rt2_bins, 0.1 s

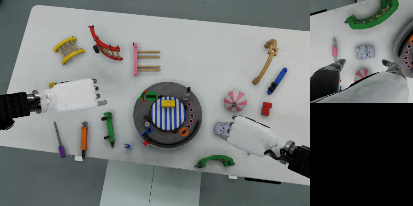R 303 -221 81, 7 0 -100, 27 96 2, 68, tips -26 121 206, -29 200 210, -39 127 163, -60 130 156, -82 134 150. L 362 211 112, 4 -9 -100, 27 -96 10, 61, tips 27 104 189, 28 197 197, 37 127 148, 58 132 142, 80 136 135. Camera 184 -1 773, 29 4 -96, 9 -100 -1

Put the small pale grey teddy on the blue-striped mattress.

0 134 129 119 130 130 133 32 128 126 128 128 130 127 128 128 128 128 128 128 128 128 128 128 128 128 128 128 128 71 128 128 128 128 128 128 128 128 128 128 128 128 128 128 128
